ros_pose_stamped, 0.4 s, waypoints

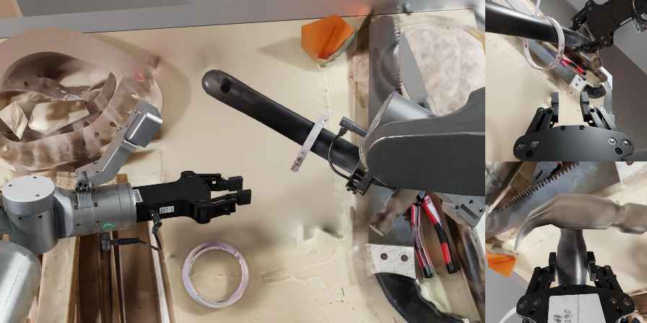R 383 -161 147, 22 -6 -97, -73 66 -20, 37. L 379 15 156, 2 -97 -25, -78 -18 61, 26. Camera 122 57 983, 33 -7 -94, -20 -98 0
right_pose: {position: {x: 0.3827, y: -0.1611, z: 0.1471}, orientation: {x: -0.408, y: 0.906, z: -0.072, w: 0.088}}
right_gripper: {position: 0.0374}
left_pose: {position: {x: 0.3792, y: 0.0147, z: 0.1556}, orientation: {x: 0.718, y: -0.333, z: 0.272, w: 0.548}}
left_gripper: {position: 0.0265}

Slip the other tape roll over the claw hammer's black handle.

right_pose: {position: {x: 0.3825, y: -0.1612, z: 0.1470}, orientation: {x: -0.409, y: 0.906, z: -0.072, w: 0.087}}
right_gripper: {position: 0.0000}
left_pose: {position: {x: 0.3655, y: 0.0433, z: 0.1196}, orientation: {x: 0.691, y: -0.510, z: 0.258, w: 0.443}}
left_gripper: {position: 0.0323}
